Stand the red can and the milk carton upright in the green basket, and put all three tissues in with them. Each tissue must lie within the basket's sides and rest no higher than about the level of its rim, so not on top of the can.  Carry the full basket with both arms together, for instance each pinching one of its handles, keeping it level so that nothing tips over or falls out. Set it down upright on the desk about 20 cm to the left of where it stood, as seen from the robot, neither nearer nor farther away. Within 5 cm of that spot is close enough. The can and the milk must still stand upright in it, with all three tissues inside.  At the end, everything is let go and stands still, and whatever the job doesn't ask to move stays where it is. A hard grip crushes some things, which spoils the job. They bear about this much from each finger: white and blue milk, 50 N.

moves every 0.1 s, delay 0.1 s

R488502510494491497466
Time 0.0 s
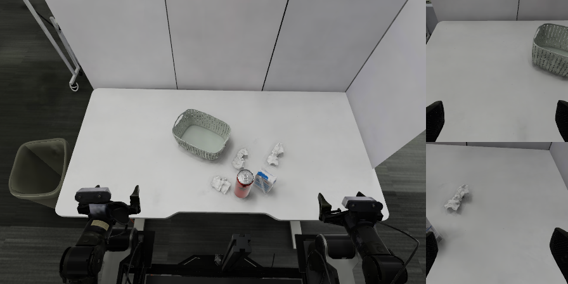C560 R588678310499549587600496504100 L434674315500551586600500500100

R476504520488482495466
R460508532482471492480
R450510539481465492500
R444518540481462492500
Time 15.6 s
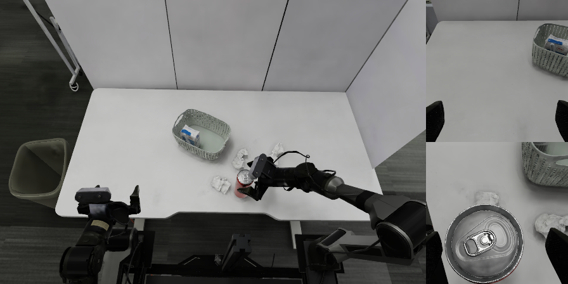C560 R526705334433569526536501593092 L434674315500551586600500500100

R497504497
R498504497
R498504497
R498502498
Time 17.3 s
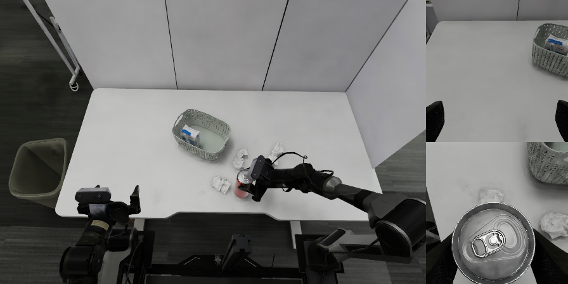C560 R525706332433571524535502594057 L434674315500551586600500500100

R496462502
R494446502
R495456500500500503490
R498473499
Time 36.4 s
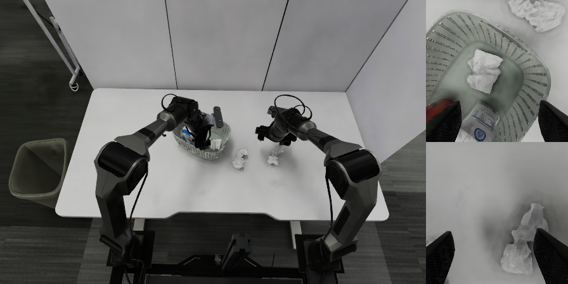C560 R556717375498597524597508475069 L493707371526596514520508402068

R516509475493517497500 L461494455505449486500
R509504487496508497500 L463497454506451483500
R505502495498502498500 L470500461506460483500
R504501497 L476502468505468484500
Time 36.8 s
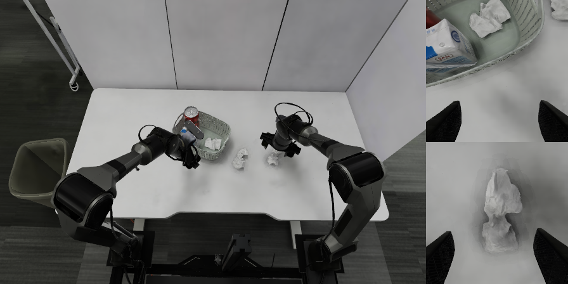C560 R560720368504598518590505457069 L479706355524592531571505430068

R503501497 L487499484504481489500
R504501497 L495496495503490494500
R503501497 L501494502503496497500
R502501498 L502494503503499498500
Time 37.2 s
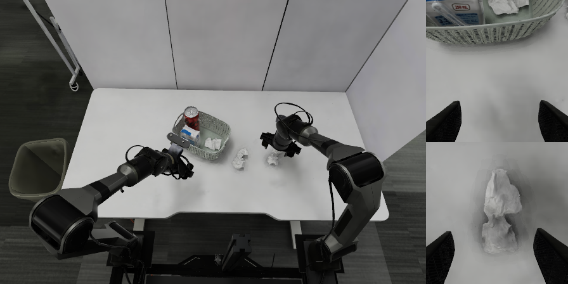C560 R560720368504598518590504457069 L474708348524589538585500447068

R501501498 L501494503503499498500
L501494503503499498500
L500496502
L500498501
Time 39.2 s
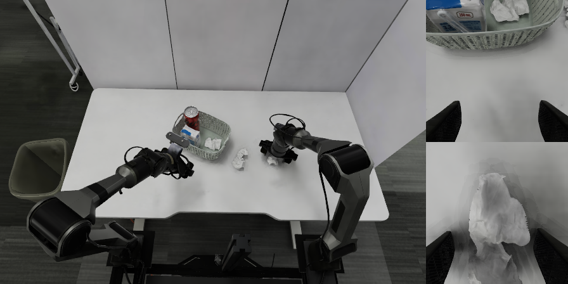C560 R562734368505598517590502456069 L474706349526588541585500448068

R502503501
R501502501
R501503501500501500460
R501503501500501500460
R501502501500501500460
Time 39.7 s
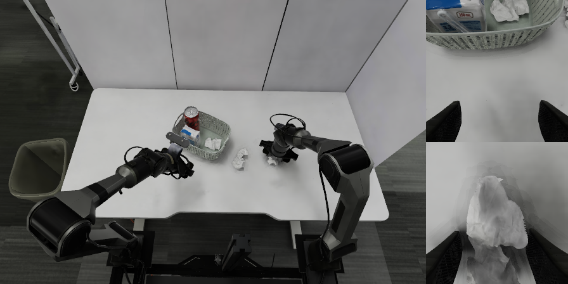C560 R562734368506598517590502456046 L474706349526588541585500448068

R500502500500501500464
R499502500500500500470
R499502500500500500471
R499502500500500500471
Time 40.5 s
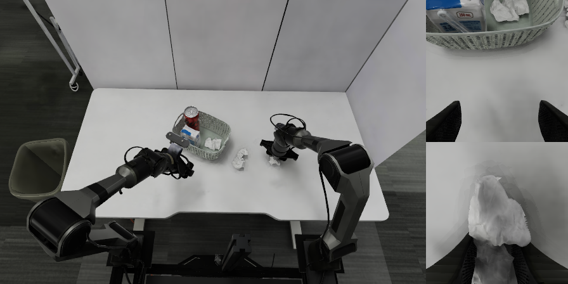C560 R562733369506598517590502456029 L474706349526588541585500448068

R452444525504469499490
R435446531506458498490
R427452531507452497490
R422459524507449495490
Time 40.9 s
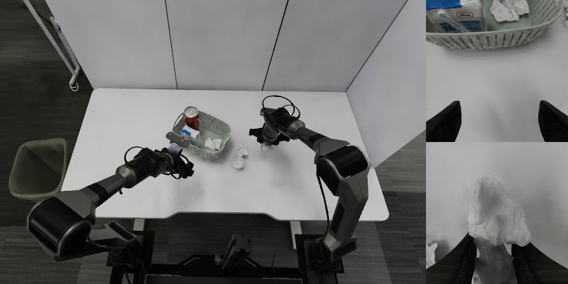C560 R548718379501597524599502488029 L474706349526588541585500448068

R420461519507448494490
R418460509509447493490
R417458502510446493490
R424469494509449493490
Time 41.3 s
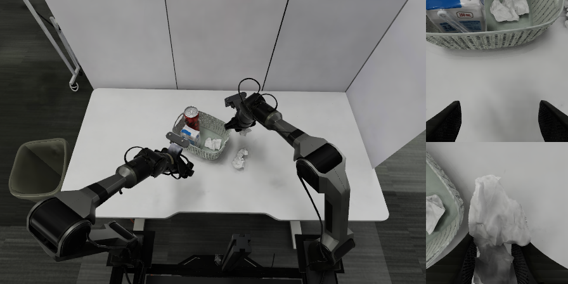C560 R522706387491595531589494545029 L474706349526588541585500448068

R430479489508453493490
R453503488504467493490
R472520490500480494490
R488517493498491497490
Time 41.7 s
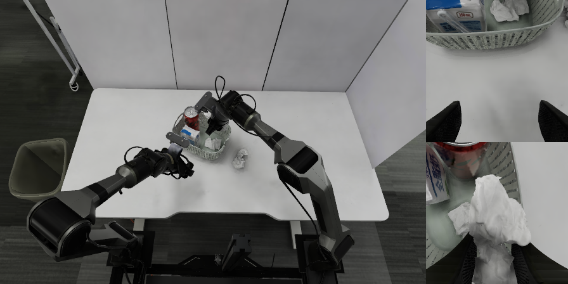C560 R501703386484594531557483580029 L474706349526588541585500448068

R494506498499496499490
R495494499
R495490499
R496491499
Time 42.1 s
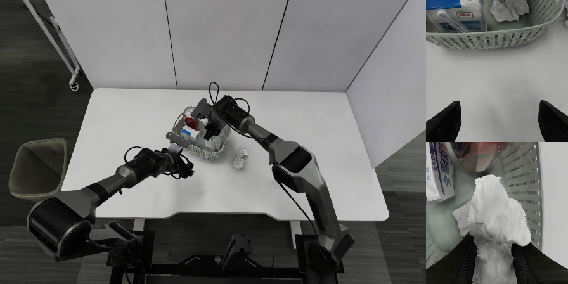C560 R500708385485595529553483583029 L474706349526588541585500448068

R496491499
R497493499
R499495499
R500496499
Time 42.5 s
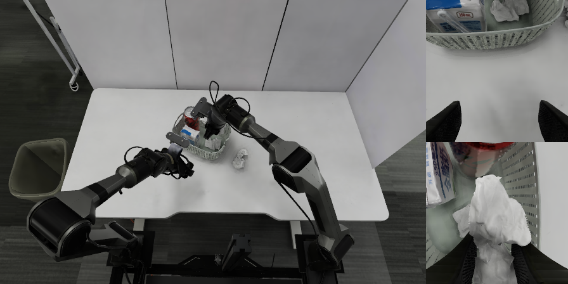C560 R500707385484594529553483583029 L474706349526588541585500448068

R500496499
R500497500
R500497500
hold
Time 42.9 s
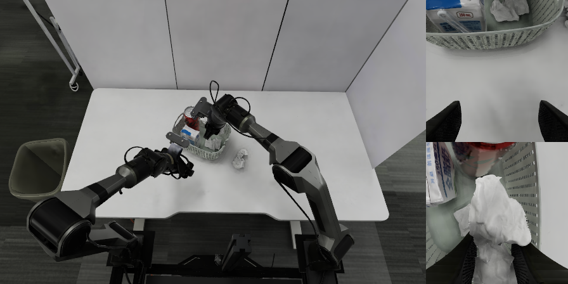C560 R500706385484594529553483583029 L474706349526588541585500448068

hold
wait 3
R500515500498501499490
R500529500496501497490
R499540500496500497490
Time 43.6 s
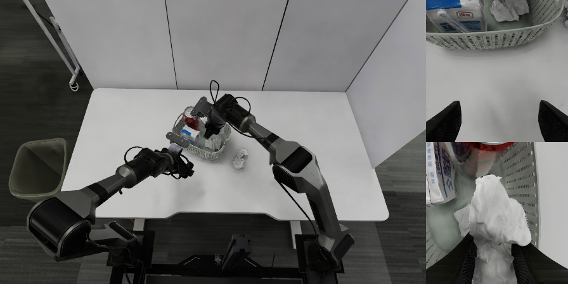C560 R500707385484594529553483583029 L474706349526588541585500448068

R499548500497500497490
R499543501
R499537501
R500525501
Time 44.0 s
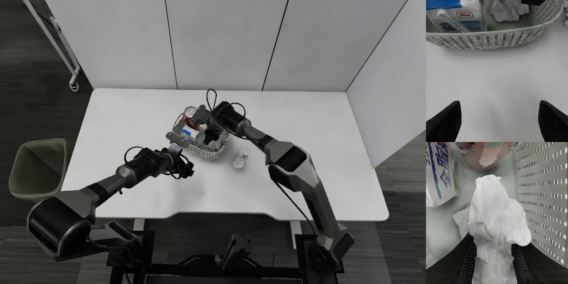C560 R499718384486596526552485584029 L474706349526588541585500448068

R500516501
R501511501
R501509501
R501509500
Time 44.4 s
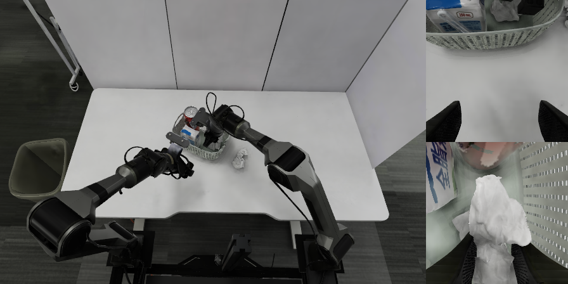C560 R499721384486596526552485584029 L474706349526588541585500448068

R501509500
R501508500
R501506501
R501503501
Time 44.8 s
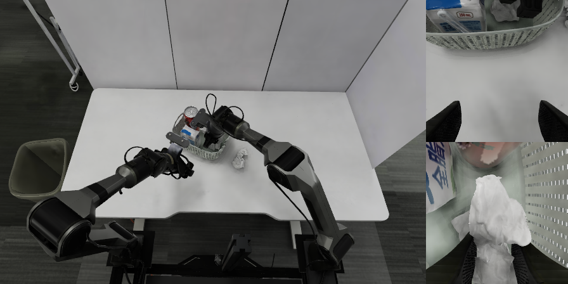C560 R499723384486596525552485584029 L474706349526588541585500448068

hold
hold
hold
R500500500499500500524
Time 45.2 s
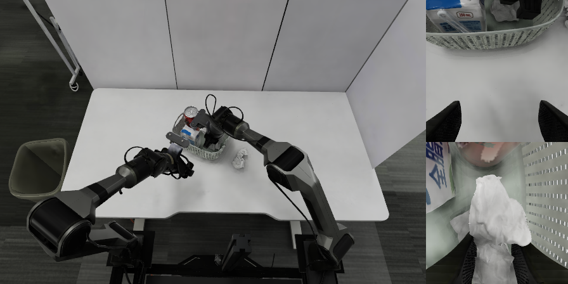C560 R499723384487596525552485584029 L474706349526588541585500448068

R500499500500500500524
R500499500500500500519
hold
hold
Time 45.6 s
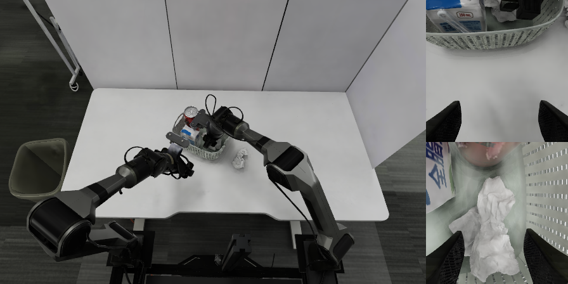C560 R499724384487596525552485584051 L474706349526588541585500448068

hold
hold
R501479497499503500500
R502459494499505501500
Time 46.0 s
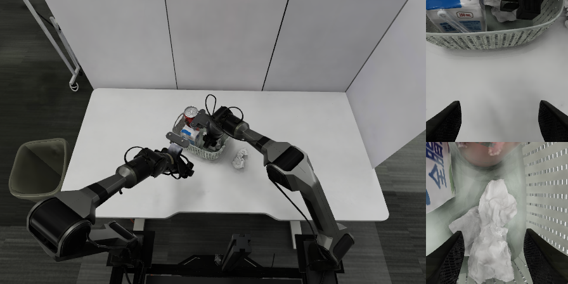C560 R499723384487596525552485584051 L474706349526588541585500448068

R510449480498520503500
R517447467497534506500
R523458458498543508500
R528471454498546507500
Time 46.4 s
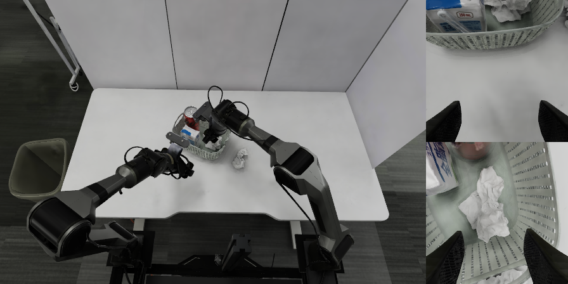C560 R503708378490596526572489569051 L474706349526588541585500448068

R533481453499547507500
R536485453501548508500
R539493455503547509500
R539501458505545510500
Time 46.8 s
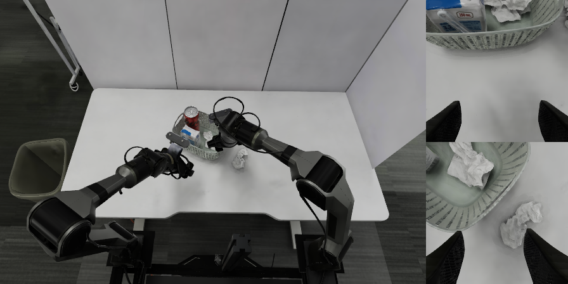C560 R514701362499596529597494523051 L474706349526588541585500448068

R528527475504533508500
R518548489504521505500
R508554502502509503500
R503550507501503502500
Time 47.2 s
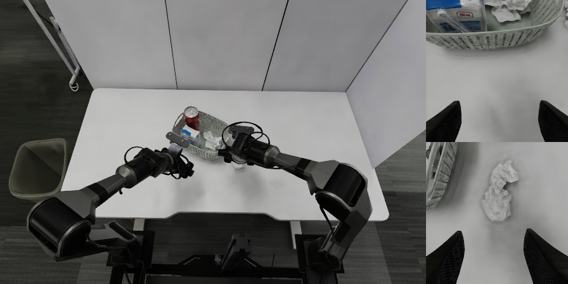C560 R523710353504594533599501486051 L474706349526588541585500448068

R501532506
R502516504
R503506502
R503504501
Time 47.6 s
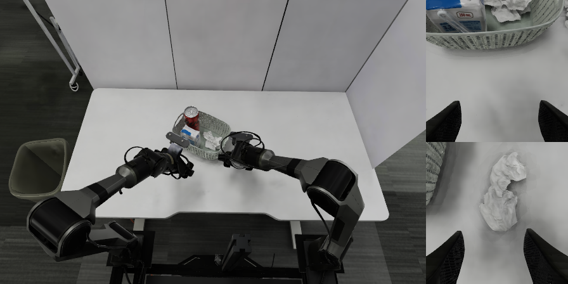C560 R522719354502594534599503485051 L474706349526588541585500448068

R504504501
R503503500
R502502500
hold
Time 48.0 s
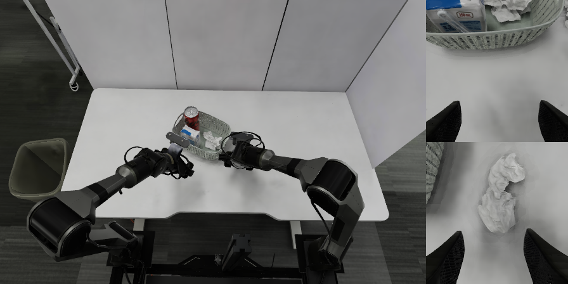C560 R523720355502594534599503485051 L474706349526588541585500448068

hold
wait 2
R501510504500498499521
R503519507500496499521
R504529511500494499510
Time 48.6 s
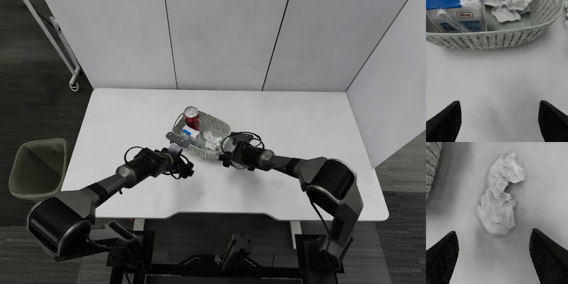C560 R524722355503594534599502486066 L474706349526588541585500448068

R503534513500494500500
R501530511501496500500
R500524509501497500500
R499513506
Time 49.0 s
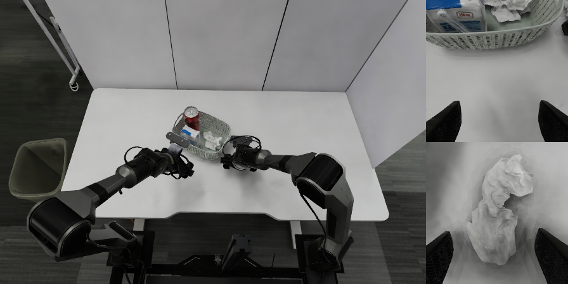C560 R525732359502594534600501491072 L474706349526588541585500448068

R499505503
hold
hold
hold
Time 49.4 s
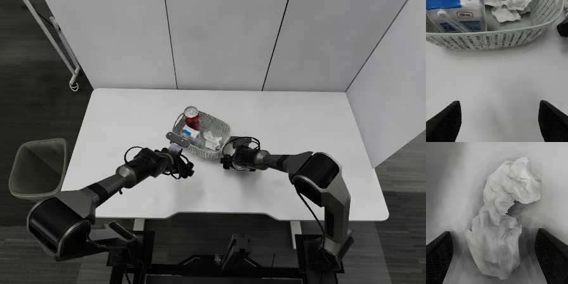C560 R525734360501594535600502492072 L474706349526588541585500448068

R500501500499500500460
R500501500499500500460
R501501500500500500460
R501501499499500500460
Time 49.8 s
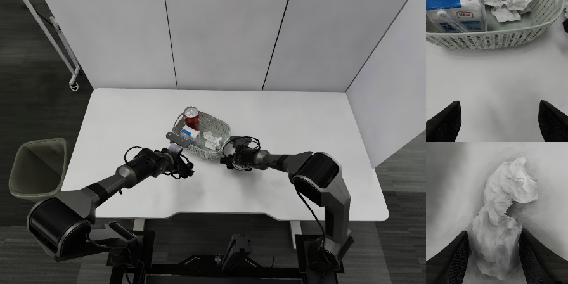C560 R525734360501594535600502492042 L474706349526588541585500448068

R501501499499501500460
R501501499499500500460
hold
R500485500
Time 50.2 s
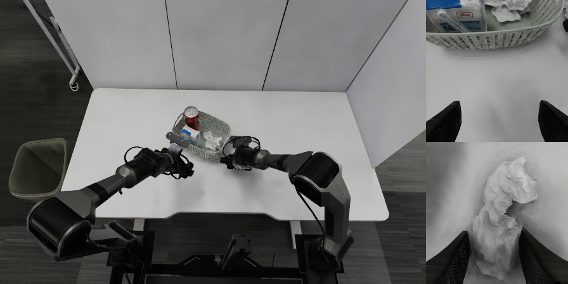C560 R525734360501594535600502492042 L474706349526588541585500448068

R501468501500500499490
R499441501
R497418503
R486412511503491501490
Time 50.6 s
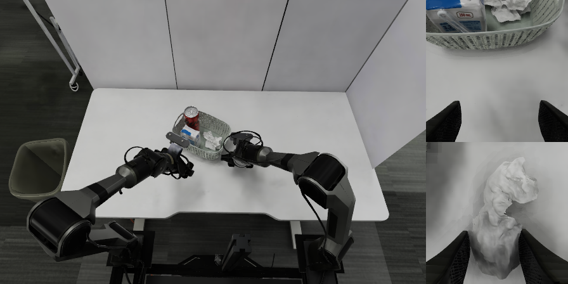C560 R525725360502594533600501491041 L474706349526588541585500448068

R476416517502482499490
R461446532503466496490
R450472544504455493490
R450498548505452491490
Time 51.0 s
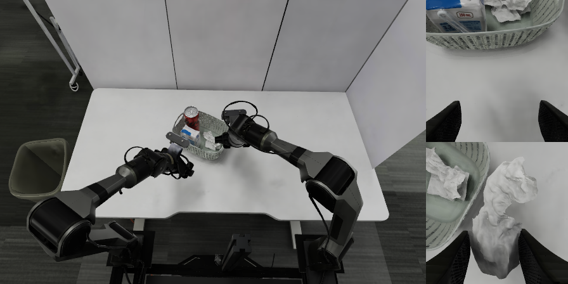C560 R516702368496594535599499514041 L474706349526588541585500448068

R454508546506453490490
R465506536507462492470
R472502528507469494490
R484496516505482498500
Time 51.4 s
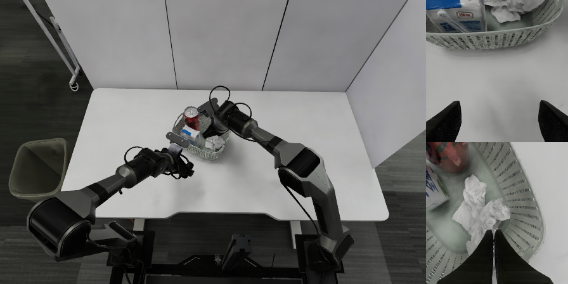C560 R503708383489593534579488560000 L474706349526588541585500448068

R500500500500500500500
R500500500500500500500
R499497501
R497492503502498501500
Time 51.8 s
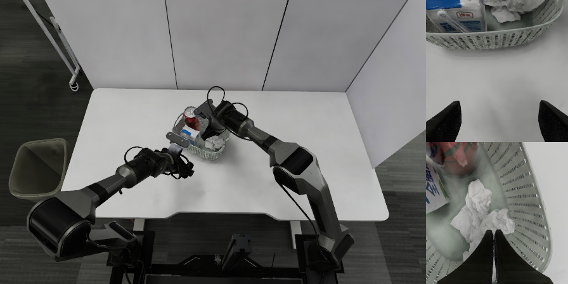C560 R502711384489594532574486566000 L474706349526588541585500448068

R497490503
R497490503
R497490503
R497490502
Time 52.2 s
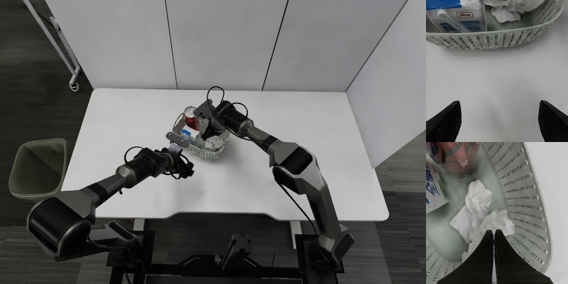C560 R501711384489594532573486567000 L474706349526588541585500448068

R498492502
R499494501
R499495500
R499495500
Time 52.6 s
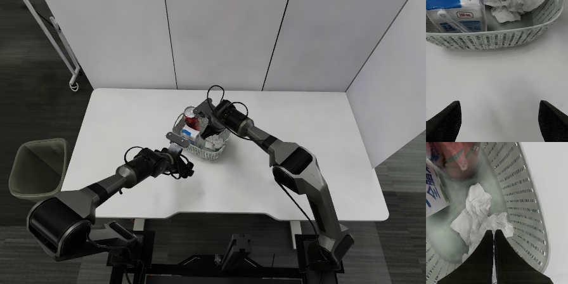C560 R501710385488594533573486567000 L474706349526588541585500448068

R500496500
R500496500
R500498500
hold
hold
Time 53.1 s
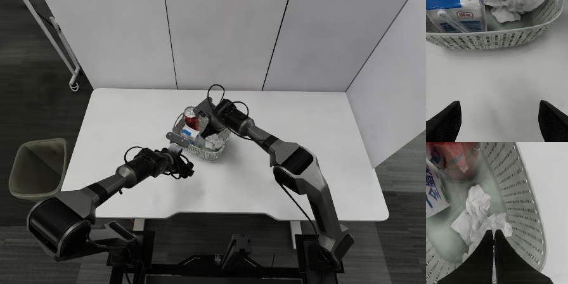C560 R501709385487593534573486566000 L474706349526588541585500448068

hold
R503494496500510507538 L498495522498498501460
R506488492500520514538 L495490544496496501460
R509482488499531522527 L489487567494496500473
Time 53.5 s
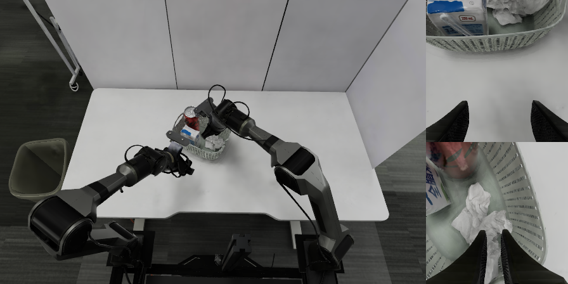C560 R502708384487593534577488563021 L474705352525588541586500449045

R511479486498537527508 L484488578493496499492
R515480483496540530500 L477494577493498497500
R517482480495541531500 L473499574494500495500
R519485478494541532500 L475510558495501495500
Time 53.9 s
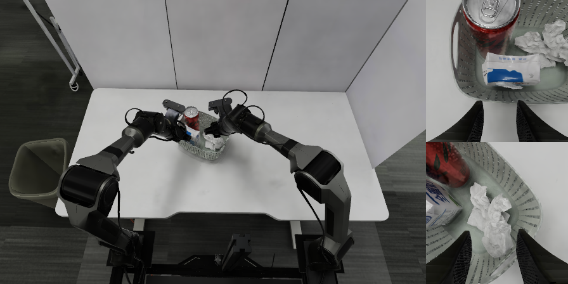C560 R506701378477589540595513528038 L469701378524589538589496454028

R521487476493541532500 L479517544497502495500
R520493479492538532500 L488515524497502497500
R518499481491536530500 L495509510498502498500
R507513494493526523500 L500503503
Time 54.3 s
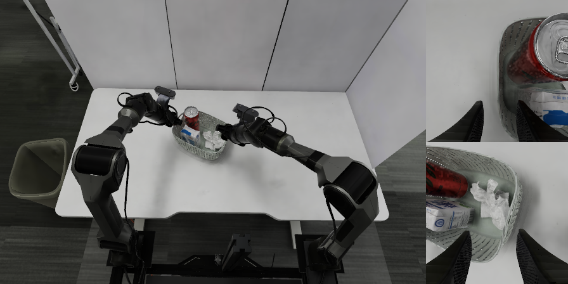C560 R513697369468582547588545482038 L462705392528589535588491454028

R498525505495519517500
R495521508498510509500
R497515505499504504500
R499509503
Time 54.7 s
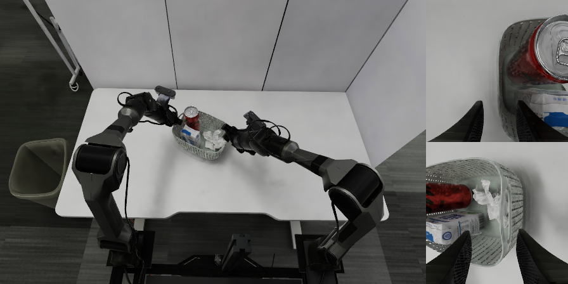C560 R514701369463577551572559463038 L463706393529589535588490453028

R500507502
R500507501
R500507501
R501507501
